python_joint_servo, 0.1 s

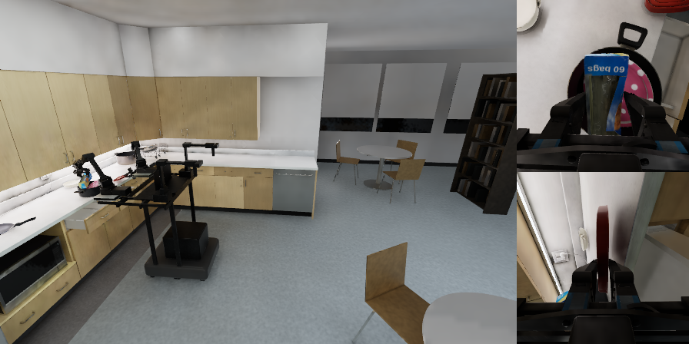R joints -51 53 46 -57 -77 82, 334 -437 66, 94 12 -33, -33 -4 -94, 16. L joints -27 43 -27 -28 56 60, 505 -41 192, 11 -50 -86, -95 -29 6, 59. Camera -1610 2239 1136, 10 -94 -33, -99 -11 0
right.servo_j([-0.888, 0.919, 0.811, -1.003, -1.352, 1.428])
right.gripper.move(0.016)
left.servo_j([-0.474, 0.746, -0.472, -0.495, 0.971, 1.040])
left.gripper.move(0.059)

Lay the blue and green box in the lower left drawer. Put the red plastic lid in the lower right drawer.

right.servo_j([-0.887, 0.832, 0.858, -1.018, -1.343, 1.463])
right.gripper.move(0.000)
left.servo_j([-0.488, 0.682, -0.425, -0.467, 0.955, 1.054])
left.gripper.move(0.018)
